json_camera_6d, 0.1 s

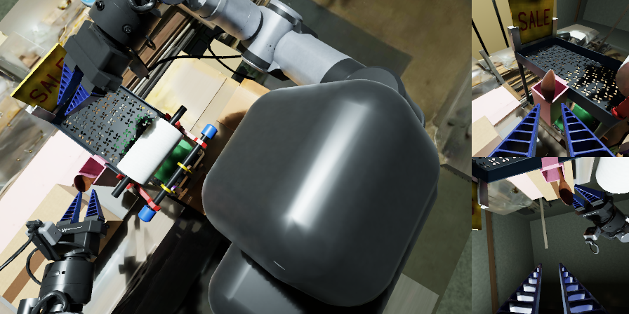R -304 -92 496, -64 68 35, 64 73 -25, 27. L -347 87 639, -12 -86 50, 98 -17 -6, 31. Camera 950, 0 -18 -98
{"right": {"position": [-0.304, -0.092, 0.496], "rotation": [0.421, -0.067, 0.905, 0.643, 0.726, -0.245], "gripper": 0.027}, "left": {"position": [-0.347, 0.087, 0.639], "rotation": [-0.143, -0.487, -0.862, 0.982, -0.175, -0.064], "gripper": 0.031}}

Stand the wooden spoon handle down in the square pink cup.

{"right": {"position": [-0.304, -0.092, 0.496], "rotation": [0.421, -0.066, 0.905, 0.642, 0.727, -0.246], "gripper": 0.026}, "left": {"position": [-0.347, 0.089, 0.637], "rotation": [-0.147, -0.482, -0.864, 0.982, -0.179, -0.067], "gripper": 0.032}}
